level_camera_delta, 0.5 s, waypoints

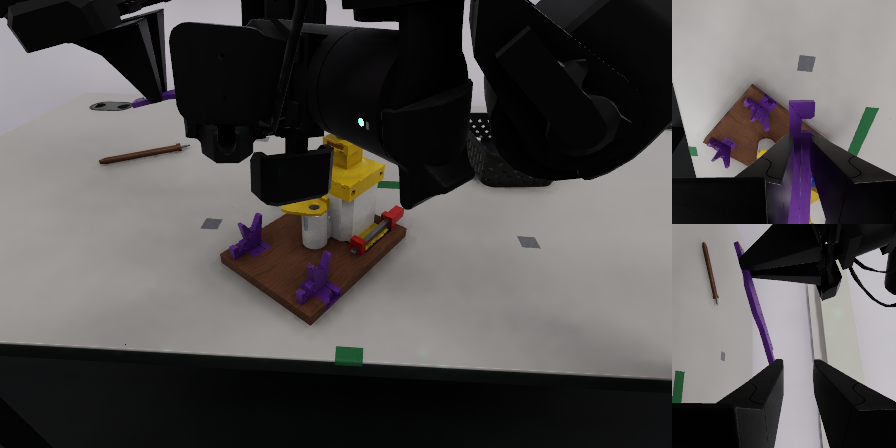R -65 70 318, -56 9 82, 6 -99 15, 21. L -178 110 370, 24 97 4, -7 -3 100, 13. Camera 301, 1 60 80, 100 -2 0

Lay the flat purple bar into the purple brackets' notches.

R500501500518497473499 L518482490500488496487
